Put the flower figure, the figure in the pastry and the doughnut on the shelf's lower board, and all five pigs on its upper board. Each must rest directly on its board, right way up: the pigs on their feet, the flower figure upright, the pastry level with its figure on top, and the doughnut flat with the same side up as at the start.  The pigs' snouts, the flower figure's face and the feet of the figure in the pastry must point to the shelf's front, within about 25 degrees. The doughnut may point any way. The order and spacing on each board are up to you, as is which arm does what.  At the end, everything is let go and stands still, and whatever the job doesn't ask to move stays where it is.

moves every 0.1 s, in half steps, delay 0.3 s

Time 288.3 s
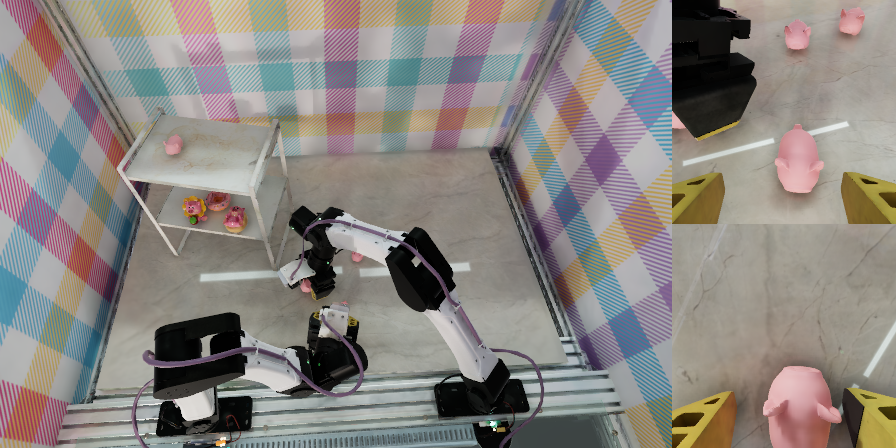C556 R479739358471593477444503583057 L498730335517544588598502480058

R585402519502552496500
R613416522502574496500 L510508509
R620432533506588500500 L515516517
R618444539508596504500 L522530531
R612448544510600509500 L532538542
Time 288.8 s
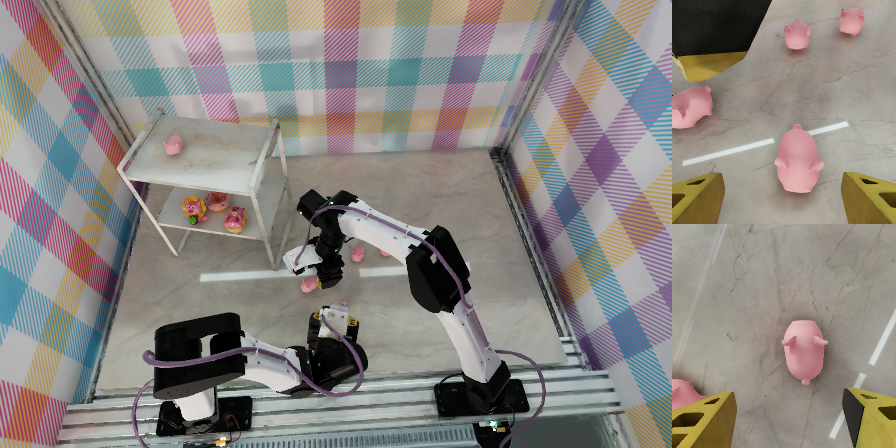C556 R490724359471594482460505591057 L498730335517544588598502480058

R604446546513602515500 L538532544502500494500
R604446544515602517500 L544520543503500488500
R604448542517602519500 L542510534505502486500
R604450542519602519500 L535508526505502488500
R606454542523600519500 L529504518505502488500
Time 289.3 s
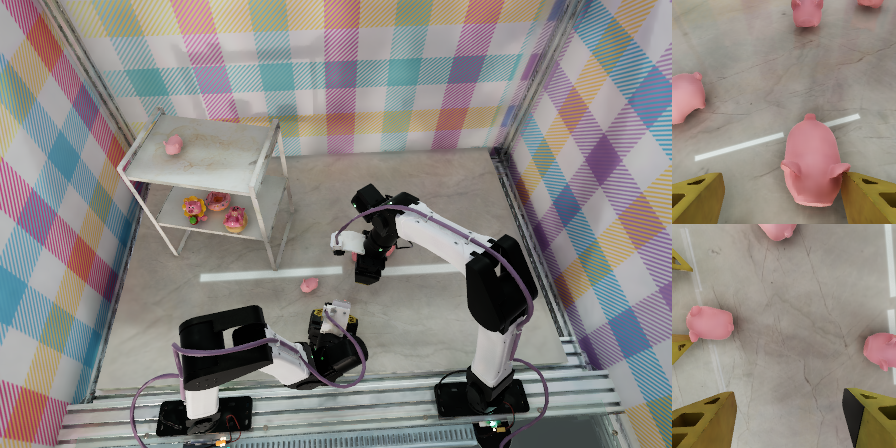C556 R516719361468595500519506598057 L498739341513547587598507482058

R610456542525600519500 L527500514503502488500
R612458542529600520500 L525498511503500490493
R616456543533600520500 L522498509502500492493
R614456541537596516500 L522496509502500492490
R612456540539592514500 L520496509502500492493
